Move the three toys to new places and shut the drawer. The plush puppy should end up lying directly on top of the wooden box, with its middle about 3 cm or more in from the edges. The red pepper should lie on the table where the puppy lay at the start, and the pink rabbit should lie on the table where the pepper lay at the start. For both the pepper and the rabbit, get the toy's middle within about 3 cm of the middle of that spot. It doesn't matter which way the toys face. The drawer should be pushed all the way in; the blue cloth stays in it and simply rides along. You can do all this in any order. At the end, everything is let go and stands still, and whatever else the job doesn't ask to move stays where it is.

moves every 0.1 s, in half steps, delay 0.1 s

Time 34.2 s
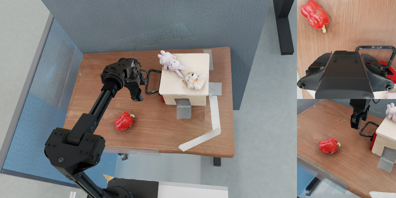C562 R458666340498600501487500401050

R558472533498532499500
R558472533496532498500
R556472532496534498500
R556474532496534498500
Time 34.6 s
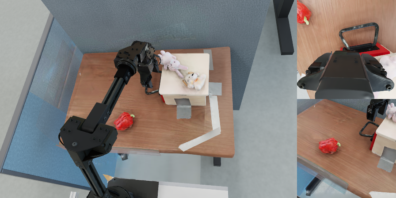C562 R469660348498600501466500406050

R555478529497530497500
R538488518497520497500
R530490512496518498500
R529486514496518498500
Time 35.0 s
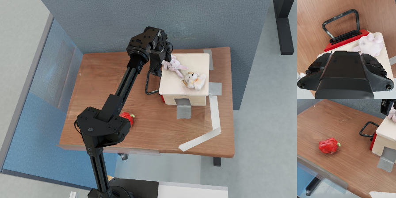C562 R477657353498600501450500414050

R529486514498516499500
R527492509496514498500
R517496505496512498500
R514498504499508497500
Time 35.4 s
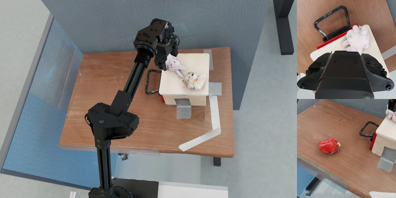C562 R482654356498600501442500419050

R514500504498506499500
R516500504496506498500
R516502504496508498500
R514504504496508498500
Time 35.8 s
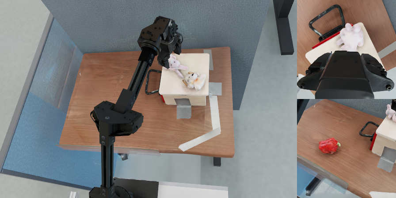C562 R485655358498600501439500421050

R510502502
R505500498
R502498496
R502494494
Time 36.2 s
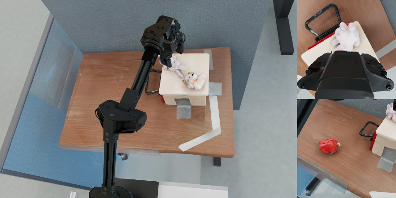C562 R486656359498600501438500422050

R502494494
R502494494
R501496498
hold
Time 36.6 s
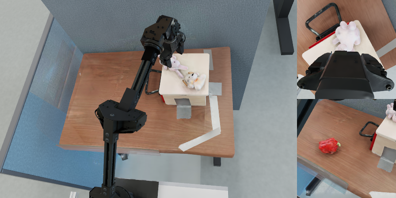C562 R486655359499600500437499422050

hold
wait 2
R503510499503498499500
R503520497505496498500
R505528498505496498500
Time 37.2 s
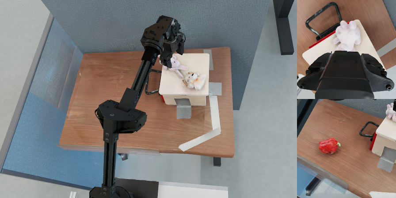C562 R486658358499600499437498423050

R504530500
R504512502505498498500
R501504503
R503498503505498498460
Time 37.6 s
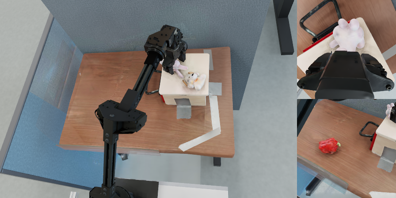C562 R487664358498600498436497423050

R503496503505498498460
R501494503505498498464
R501492503505498498474
R501492503503498497474
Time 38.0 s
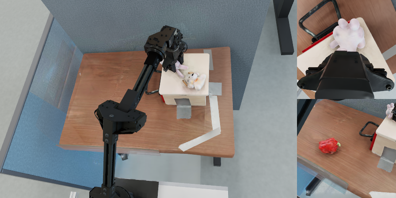C562 R487665358498600499436498423027

R503492503505498498474
R501480503
R500470500
R500466500499500502490
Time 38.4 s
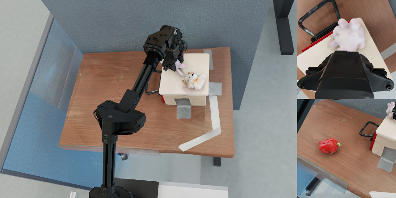C562 R487663358499600500437500423027

R499464497497502501490
R498482499
R499496497
hold
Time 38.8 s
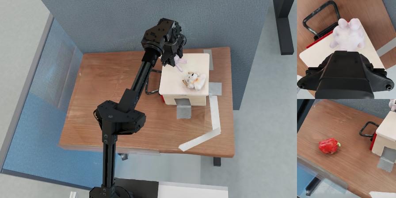C562 R487657358500600501437501422027

hold
R477502499
R452504501499498502490
R433510505
R421510508
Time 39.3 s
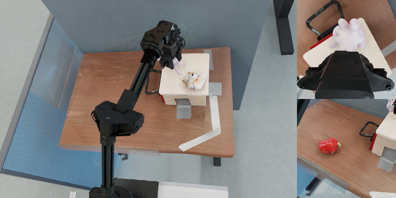C562 R484659357499600499436499423027

R413514505
R416518504
R420522504
R421528502
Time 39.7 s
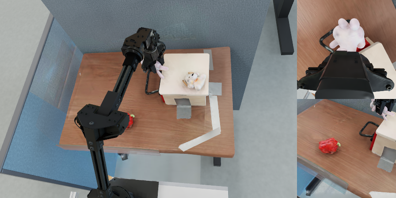C562 R470662357499600500436499423027

R421530502
R424532501
R424532501
R424534501
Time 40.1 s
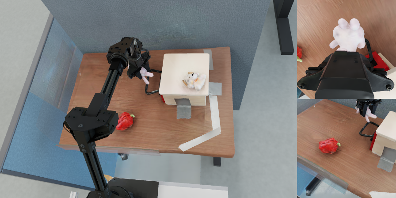C562 R457669357499600500436499423027

R426536500
R430540497
R432544496497498501490
R432548496
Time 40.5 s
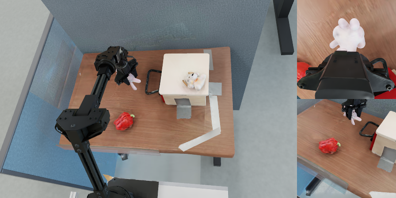C562 R445675357499600500436499423027

R432544497
R435538495
R450532496
R460530496
